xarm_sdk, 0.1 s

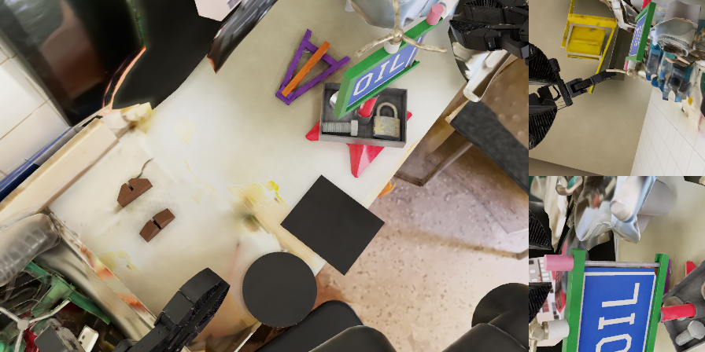R 359 -501 353, 78 17 -60, -22 98 -1, 29. L 248 12 375, 27 -96 8, 22 14 97, 19. Camera 146 6 1040, 25 -18 -95, -57 -82 0
right.set_servo_cartesian([359.5, -501.3, 352.8, -178.9, 53.4, -166.4])
right.set_gripper_position(235)
left.set_servo_cartesian([247.7, 11.7, 374.5, 85.2, 14.1, 14.4])
left.set_gripper_position(152)

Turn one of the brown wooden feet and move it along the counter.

right.set_servo_cartesian([355.5, -503.6, 357.7, -178.2, 53.5, -166.1])
right.set_gripper_position(262)
left.set_servo_cartesian([247.8, 11.8, 374.6, 85.4, 14.1, 14.4])
left.set_gripper_position(159)
